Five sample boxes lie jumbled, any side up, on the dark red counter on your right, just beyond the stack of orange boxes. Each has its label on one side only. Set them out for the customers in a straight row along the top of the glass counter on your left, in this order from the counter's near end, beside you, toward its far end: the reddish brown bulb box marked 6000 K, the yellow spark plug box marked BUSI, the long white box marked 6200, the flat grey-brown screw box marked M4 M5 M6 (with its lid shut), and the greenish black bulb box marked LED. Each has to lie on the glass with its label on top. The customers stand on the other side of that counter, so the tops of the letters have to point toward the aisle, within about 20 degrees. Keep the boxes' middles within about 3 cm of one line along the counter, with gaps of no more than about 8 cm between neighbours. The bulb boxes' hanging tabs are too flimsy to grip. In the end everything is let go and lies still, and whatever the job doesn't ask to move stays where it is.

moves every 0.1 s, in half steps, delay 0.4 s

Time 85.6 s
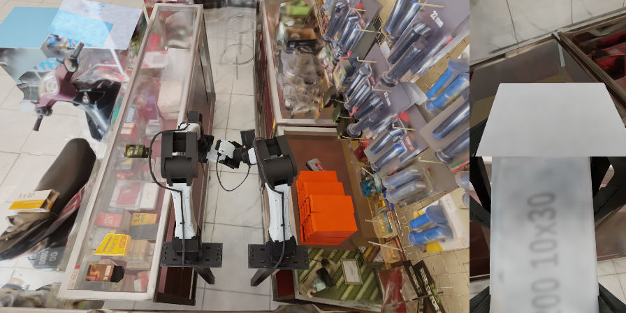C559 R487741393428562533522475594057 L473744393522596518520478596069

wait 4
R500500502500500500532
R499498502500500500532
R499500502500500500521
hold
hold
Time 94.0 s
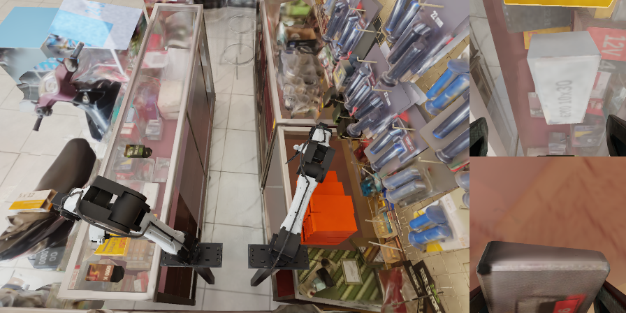C559 R600775397517597484572498570069 L391732324506596526400505505090

R425428562509506496490 L597458608511558518500
R399438556513518493490 L601472607508558516500
R381454553514530490490 L595476608509556518500
R371468535516544490490 L595480606509552520500
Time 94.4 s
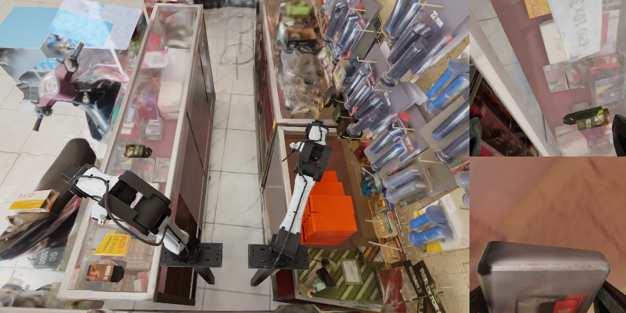C559 R594771399516597483571501571069 L402720338504596529404496529094

R373464530520552489490 L593482607510548522500
R382460523524562490490 L593484607510544522500
R391456525529566491490 L591488607508540523500
R395456518532572494490 L590490611510536522500
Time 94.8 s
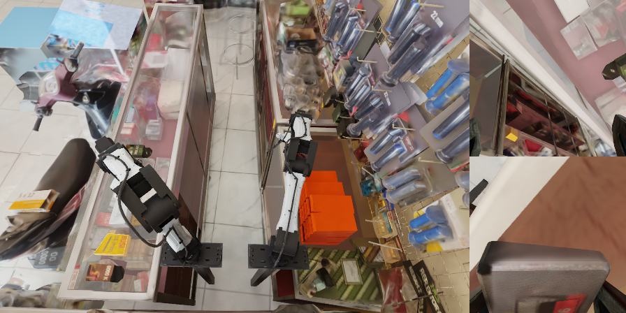C559 R572765407518597484575497566069 L422717359509595531423487563094

R396460514532574496490 L590488613510532522500
R400458511531576500490 L590488605511524520500
R402456512532578504490 L587490602513518519500
R406452513533580510490 L573490585510512516500
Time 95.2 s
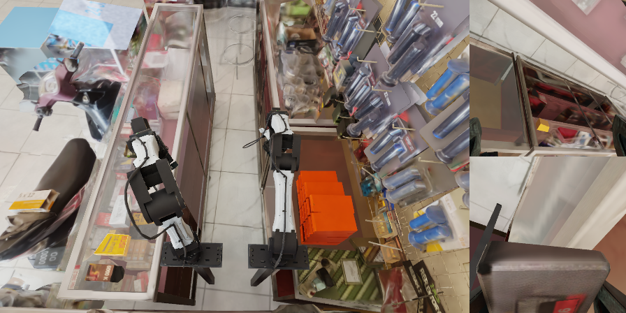C559 R553762408519598489588489547069 L438718374510594533443478580094

R408450513534580514490 L559490572510506514500
R411444514532580519490 L537490557509500512500
R411442514530582521490 L522488546509498510500
R412440518527582526490 L506486532508494506500
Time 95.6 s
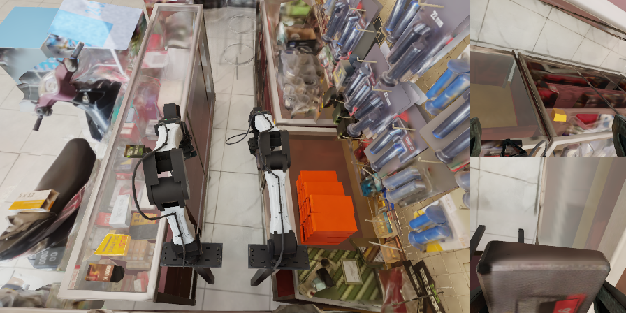C559 R533758408516599498598484509069 L458720392509593535465470589094

R412436518526582531490 L496482524507494504500
R412430520525580535490 L495480520507494504500
R415424521524580537490 L495480520507494504500
R415420523519580543490 L495480520507494504500
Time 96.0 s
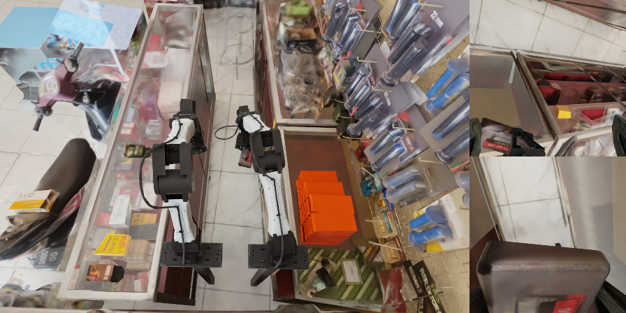C559 R518752408508599508596494472069 L464721397507593536469467589094

R415418521516578546490 L496480517507494502500
R419420520511574545490 L498484515505496503500
R420422518507570546490 L500490508
R431430519506560540490 L499494504
